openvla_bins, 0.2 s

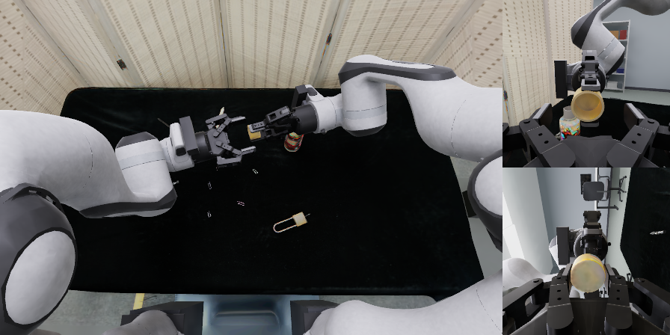R 13 -92 706, -96 26 -11, 0 40 92, 36. L -8 -87 709, 96 -27 11, 29 88 -39, 85. Camera 852, -1 -40 -92

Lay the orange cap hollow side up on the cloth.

128 129 128 128 128 128 0 128 128 128 128 128 128 255
